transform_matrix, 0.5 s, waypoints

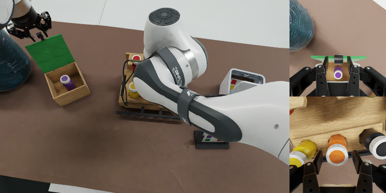R 514 22 141, 0 1 -100, -15 -99 0, 58. L 623 468 243, 21 16 -97, 59 -81 -1, 45. Camera 181 24 777, 42 4 -91, 13 -99 1
right matrix: 0.989 -0.150 -0.005 0.514 -0.150 -0.989 0.005 0.022 -0.005 -0.005 -1.000 0.141; gripper: 0.058
left matrix: 0.782 0.588 0.205 0.623 0.567 -0.809 0.155 0.468 0.258 -0.005 -0.966 0.243; gripper: 0.045

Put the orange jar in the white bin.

right matrix: 0.990 -0.140 -0.003 0.516 -0.140 -0.990 0.007 0.023 -0.004 -0.006 -1.000 0.142; gripper: 0.059
left matrix: 0.782 0.589 0.206 0.623 0.568 -0.808 0.153 0.468 0.256 -0.002 -0.967 0.243; gripper: 0.044
